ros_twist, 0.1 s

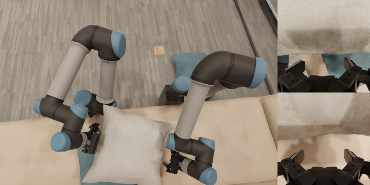R -414 -137 576, 30 48 -83, 92 -38 11, 85. L -257 246 653, 1 -25 -97, -92 38 -11, 85. Camera -294 10 1534, 30 -5 -95, -15 -99 0

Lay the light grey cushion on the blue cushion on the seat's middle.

right_twist: {linear: {x: 0.000, y: 0.017, z: 0.019}, angular: {x: -0.07, y: 0.01, z: 0.11}}
right_gripper: {position: 0.085}
left_twist: {linear: {x: -0.046, y: 0.040, z: -0.013}, angular: {x: -0.08, y: 0.03, z: 0.12}}
left_gripper: {position: 0.085}
